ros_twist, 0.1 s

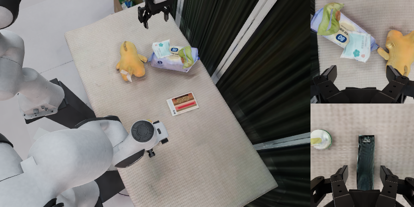R 342 -174 32, 0 0 -100, -1 -100 0, 55. L 594 256 232, -1 -18 -98, -100 1 0, 85. Camera 332 -286 968, 13 27 -95, 90 -43 0

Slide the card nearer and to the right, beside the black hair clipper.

right_twist: {linear: {x: 0.014, y: 0.008, z: 0.173}, angular: {x: 0.00, y: 0.01, z: -0.06}}
right_gripper: {position: 0.052}
left_twist: {linear: {x: 0.000, y: 0.000, z: 0.000}, angular: {x: 0.00, y: 0.00, z: 0.00}}
left_gripper: {position: 0.085}
